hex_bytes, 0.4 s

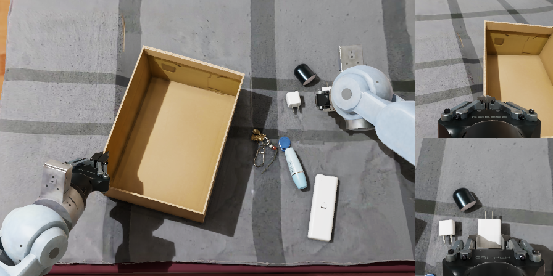R 267 1198 491, 4 94 33, 100 -6 5, 40. L -198 1127 352, 22 71 67, 96 -3 -28, 3. Camera 1234, 0 95 32, 100 0 0

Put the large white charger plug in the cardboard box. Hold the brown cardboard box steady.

8B75F758683C84A7C6BF38008057FB7FF7FE80EFFF
